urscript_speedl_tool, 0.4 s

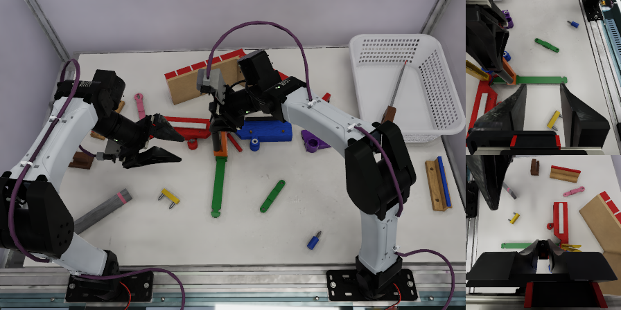R -76 771 530, -86 51 6, 7 0 100, 20. L -151 725 432, 64 77 -5, -8 0 -100, 50. Camera 929, -3 87 50, 100 3 0

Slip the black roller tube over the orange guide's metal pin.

speedl(in_tool([-0.004, -0.001, 0.002, -0.01, -0.01, 0.02]), a=5) # right
rq_move(255) # right
speedl(in_tool([0.000, 0.000, 0.000, 0.00, 0.00, 0.00]), a=5) # left
rq_move(111) # left
